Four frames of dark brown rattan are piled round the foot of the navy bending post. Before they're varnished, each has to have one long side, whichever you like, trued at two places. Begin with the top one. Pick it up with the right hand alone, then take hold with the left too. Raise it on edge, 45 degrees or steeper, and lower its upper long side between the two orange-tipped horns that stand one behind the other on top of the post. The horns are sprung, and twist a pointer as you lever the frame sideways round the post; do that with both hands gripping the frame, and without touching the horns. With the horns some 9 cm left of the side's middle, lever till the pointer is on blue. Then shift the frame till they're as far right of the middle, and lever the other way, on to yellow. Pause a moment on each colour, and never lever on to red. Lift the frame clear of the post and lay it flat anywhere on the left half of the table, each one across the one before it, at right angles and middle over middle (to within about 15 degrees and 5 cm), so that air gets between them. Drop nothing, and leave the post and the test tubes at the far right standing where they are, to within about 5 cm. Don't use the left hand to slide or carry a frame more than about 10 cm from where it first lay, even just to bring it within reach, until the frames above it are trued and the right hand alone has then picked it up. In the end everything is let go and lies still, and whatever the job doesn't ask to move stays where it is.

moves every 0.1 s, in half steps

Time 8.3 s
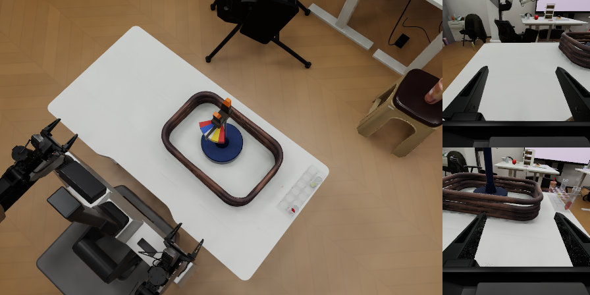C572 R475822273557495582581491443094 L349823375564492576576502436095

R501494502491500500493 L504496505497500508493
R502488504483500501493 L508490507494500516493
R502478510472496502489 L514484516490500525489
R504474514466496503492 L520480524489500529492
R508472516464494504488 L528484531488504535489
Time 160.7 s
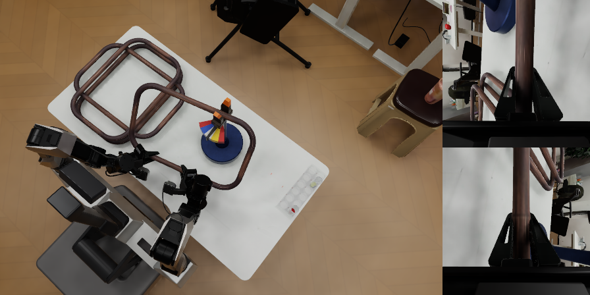C572 R462834336458546578525423559019 L438836348577553535474577442019

R539496466500476500490 L529496440501474497490
R539496471501478502490 L528494447502476499490
R526496485501488502490 L520494468502486499490
R524496489501490502490 L519494475502488499490
R523494487500488500490 L519496475502486499490
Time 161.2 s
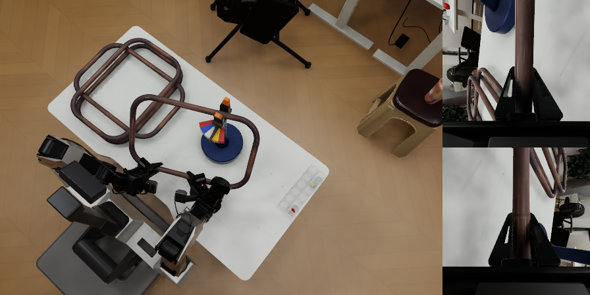C572 R468834329446546570515423562019 L442836338571553547483577438019

R522496490500490500490 L521494475501488497490
R519496493500492500490 L517494481501490497490
R517496494501492502490 L516494483501490497490
R515496495501494502490 L516492486501492497490
R514494498503494501490 L515492489501492497490
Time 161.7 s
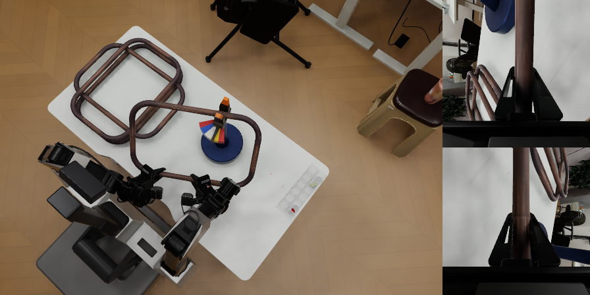C572 R471834327441546566510423563019 L445836333566553553488577437019

R512494497 L515492489501492497490
R513494499503494501490 L515492489501492497490
R512494497501494502490 L515492489501494497490
R511494499 L513492494
R505494502 L508492498
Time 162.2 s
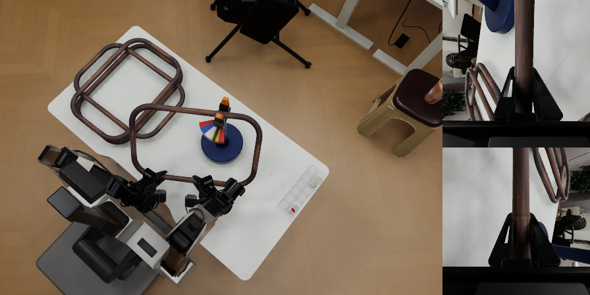C572 R473834326438547563507423564019 L446837331564553556491577437019

R504494503 L507492501
R502494504 L505492502
R502494504 L505492502
R504494503 L504492500
R502494504 L505492502
R502494504 L504494500
R502494504 L503494501
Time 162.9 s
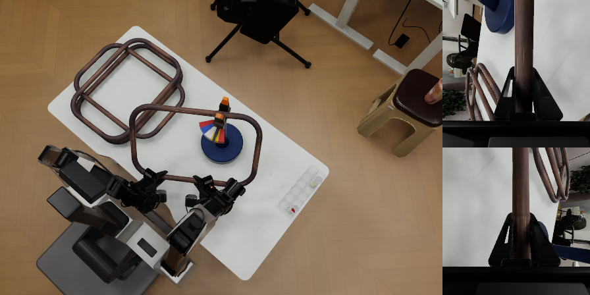C572 R473834326438547563507423564019 L447837331564553556490578438019

R501494502 L503494501
R501494502 L503494501
R501494502 L503494501
R501494502 L503494501
R501494502 L503494501
R501494502 L503494501
R501494502 L503494501
R501494502 L503494501
R501494502 L503496501
R493494508503504501490 L496494511499504498490
R486494513503510501490 L490494520499508498490
R475492518505514497490 L480492534498514496490
R468490522505516496490 L477492540496518497490
R464490528506520495490 L472490549496522495490
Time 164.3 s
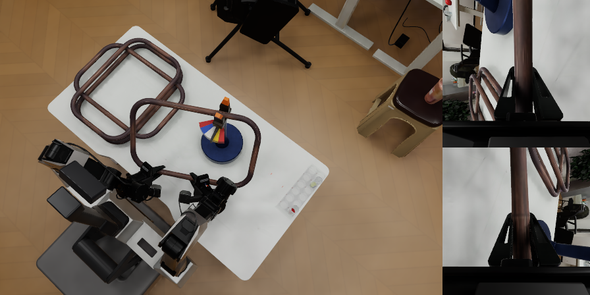C572 R469835329446547570518425564019 L443837337570553549482579441019

R463490530506522495490 L471490556496524495490
R462490536506524495490 L472490562496524495490
R461490538506524493490 L473490566494526496490
R464492541506526493490 L475492569494526496490
R465492543505526491490 L477494568494524496490
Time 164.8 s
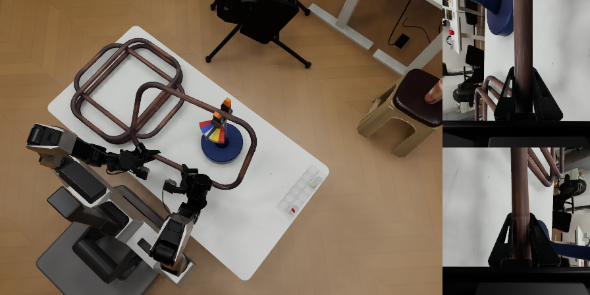C572 R461833339464546581532424557019 L438835353580552530469579447019

R467486542503526492490 L479488567495524498490
R469478543504526494490 L481482568496524500490
R480482527504514494490 L487486544496514500490
R488462521504508494490 L492468530497508499490
R494444520502510495490 L496448529498508501490
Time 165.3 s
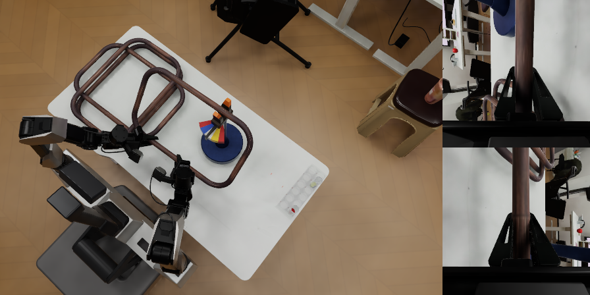C572 R457827347479546586539423550019 L436829365585551516462579452019

R493420523506510490490 L497426532501508497490
R495416522508508489490 L498422528503506496490
R484446514513504485490 L484452518506502490490
R471474509517500481490 L470482512511500486490
R453510509515498480490 L451514508511498486490
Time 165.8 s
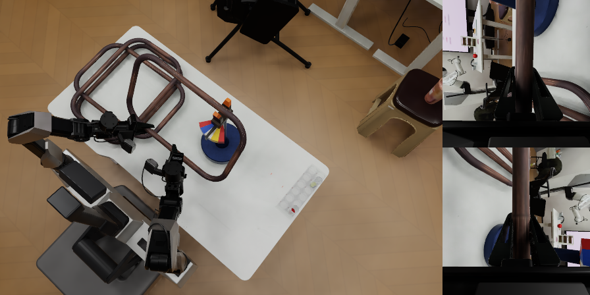C572 R454812352487536592533414539019 L434814370590540518469588464019

R444524513515496480490 L441530510511496486490
R437526525511496481534 L434532524506496490490
R435524535507498486534 L431532537504498494490
R450518530504500489526 L447522534502498495490
R455520532499502489507 L446514541497496495490
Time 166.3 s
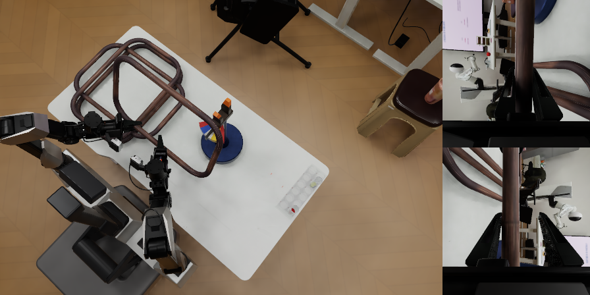C572 R440813359488527596523407529051 L422818376593530520477593471019

R454522539497504488500 L442510551497496495490
R456520538497502488500 L444508551499496494490
R456520525497502488500 L444510551497496495490
R454518515495504489500 L440510555497496495490
R457514511495504489500 L440508555498494496490
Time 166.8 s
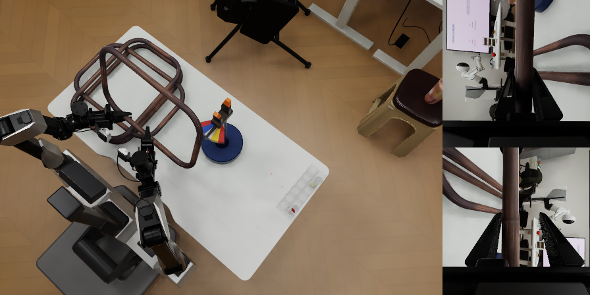C572 R428813367490525596518405527051 L410819387595523519482595474019

R454514497496504491500 L438512556496492497490
R453514485498504492500 L435514555497494499490
R450514479497502493500 L433516556496492500490
R478516464495502494500 L434516553496492500490
R507516448492504493500 L433516551497494499490
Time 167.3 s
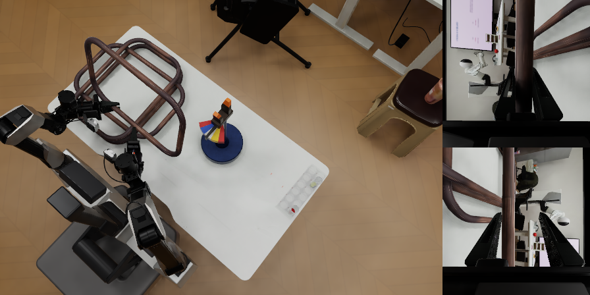C572 R418810364490522597517404524052 L397820398596521519483596477019

R522516443492504493500 L436518548496494500490
R534514440493504494500 L434522547495492503490
R544522435492504493500 L431526546495494503490
R545522441492504493500 L437522541495494503490
R556522445492504493500 L439524540493492503490
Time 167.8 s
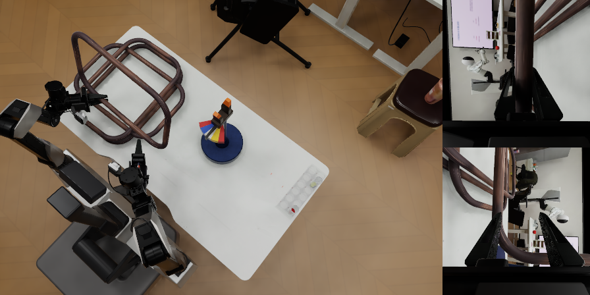C572 R425808351489522597517404523052 L383824408595522521481596481019

R565522445492504493500 L438522533493494503490
R567524446492506493500 L442522532493496503490
R565524445492506493500 L442522532491494504490
R566528443490506494500 L443522529490496502490
R565526441491506495500 L444520526489496501490
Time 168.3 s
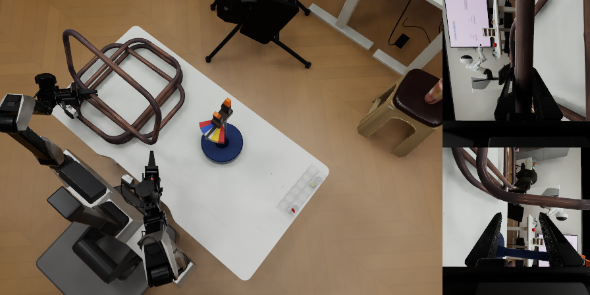C572 R438806340489521597516404523052 L370828415594526522476596485019

R560528443491506495500 L451518523491496500490
R549530450490506494500 L458516518489494501490
R541530456490506494500 L464514513488496499490
R535530461491506495500 L471510509489496496490
R529530468491506495500 L478508506489498494490
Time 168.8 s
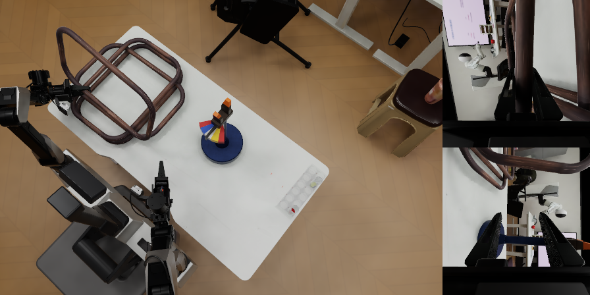C572 R446806331490521597516404522052 L361831421593529523473596487019

R526532475489504494500 L481508502488498497490
R521532479489504494500 L483506501487498495490
R521530479491506495500 L484506499489496494490
R517530481491504495500 L486506498489496494490
R517530481489504496500 L486504498489498496490
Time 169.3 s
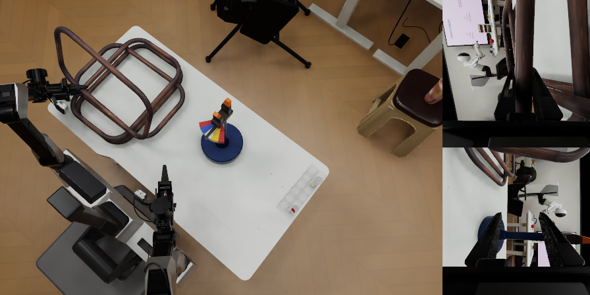C572 R449806328490521597516404522052 L358832422592530523472595488019

R519530480489506496500 L487504500489498494490
R516530483491506495500 L488504499489496494490
R512530488491504495500 L493504494489496494490
R509532491489504496500 L496502491489498494490
R507530492489504496500 L498502492489498494490
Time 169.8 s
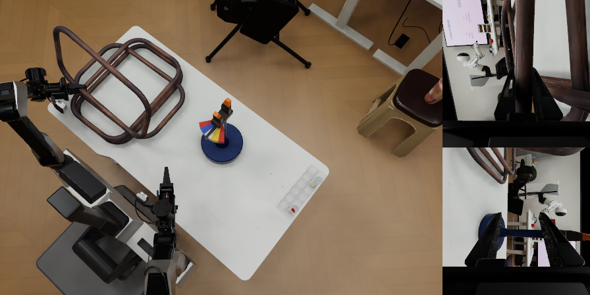C572 R450807326490521597516404523052 L357832423592530523472595488019

R507528492489504496500 L498502492489498494490
R507528492489504496500 L498502492489498494490
R505520496494502496500 L498502492489498494490
R503514496 L499500494491498495490
R502508499 L500500496494498496490
